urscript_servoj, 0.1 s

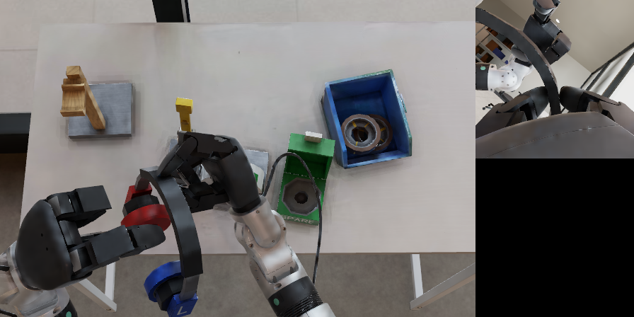R joints -28 7 18 24 9 -32 7, 289 84 276, -33 84 43, 76 -3 65, 9, tips -23 79 126, -23 96 123, -56 47 56. L joints -22 9 29 -19 -4 -53 -44, 206 93 323, 23 -90 -37, -11 -40 91, 45, tips 13 51 126, 12 104 132, 44 34 51. Camera 39 1 1029, 34 -1 -94, -3 -100 0
servoj([-0.4966, 0.1277, 0.3123, 0.4140, 0.1515, -0.5571, 0.1153]) # right
rq_move(231) # right
set_thumb([-0.023, 0.079, 0.126]) # right
set_index([-0.023, 0.096, 0.123]) # right
set_middle([-0.056, 0.047, 0.056]) # right
servoj([-0.3871, 0.1651, 0.4995, -0.3285, -0.0645, -0.9294, -0.7675]) # left
rq_move(134) # left
set_thumb([0.013, 0.051, 0.126]) # left
set_index([0.012, 0.104, 0.132]) # left
set_middle([0.044, 0.034, 0.051]) # left

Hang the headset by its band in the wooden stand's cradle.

rq_move(255) # right
set_index([-0.023, 0.097, 0.123]) # right
servoj([-0.3530, 0.1103, 0.4992, -0.3245, -0.0298, -1.0074, -0.7639]) # left
rq_move(143) # left
set_thumb([0.013, 0.050, 0.126]) # left
set_index([0.012, 0.105, 0.132]) # left
